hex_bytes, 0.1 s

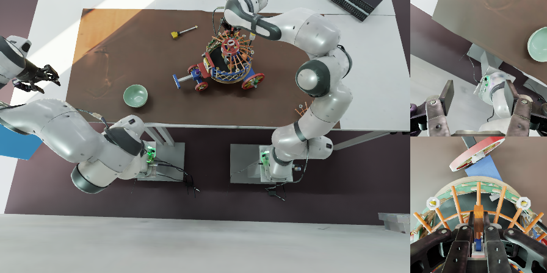R 140 927 804, 1 100 5, 99 -1 -11, 12. L -627 775 408, 1 100 1, 88 -1 48, 66. Camera 1142, 0 97 25, 100 0 0

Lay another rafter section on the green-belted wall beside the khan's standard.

8008078087FA7CF802FFF800800800800800800415
